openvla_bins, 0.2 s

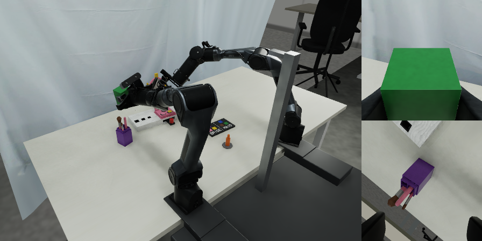R -67 -112 1147, -64 75 17, 75 66 -8, 69. L -221 -98 1020, -71 -12 69, 64 -53 56, 48. Camera 722, 0 -84 -54

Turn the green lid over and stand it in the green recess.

128 128 129 128 128 128 180 156 151 126 151 162 85 92
